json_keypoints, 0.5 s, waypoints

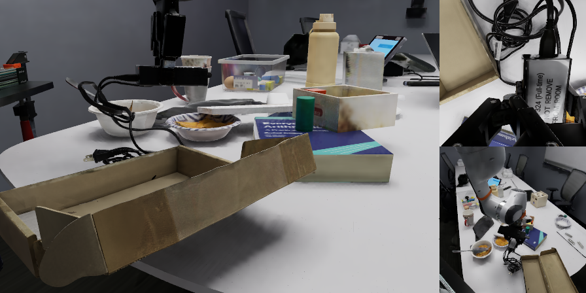R 443 -66 141, -9 -2 -100, -28 96 0, 46. Camera 505 -665 210, 4 95 -30, 100 -4 0
{"arm": {"points": [453.7, -63.5, 260.2, 451.8, -98.0, 140.7, 433.3, -34.8, 140.9]}}

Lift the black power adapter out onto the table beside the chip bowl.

{"arm": {"points": [515.3, -55.0, 200.9, 508.4, -69.3, 81.2, 501.3, -44.6, 81.4]}}
